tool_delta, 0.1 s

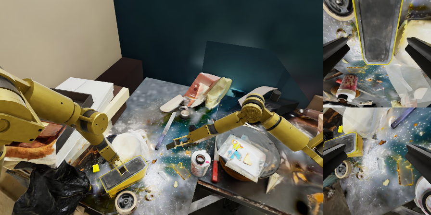R 62 701 523, -61 76 22, 74 45 49, 91. L -168 744 448, 21 97 15, -58 0 81, 89. Camera 879, 0 66 75, 100 0 0

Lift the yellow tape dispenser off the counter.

R500500500500500500501 L503500508500500500502
